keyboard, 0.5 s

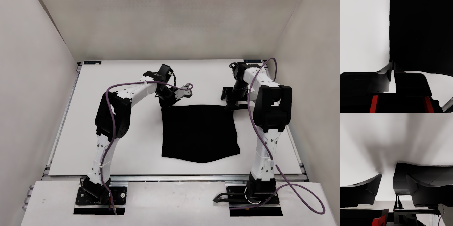R 283 843 566, 0 100 -1, 0 -1 -100, 75. L -9 830 550, 45 89 11, 15 4 -99, 9. Camera 859, -1 85 52, 100 1 0

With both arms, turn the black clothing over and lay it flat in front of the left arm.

R> f4 s9 x43 L> x9
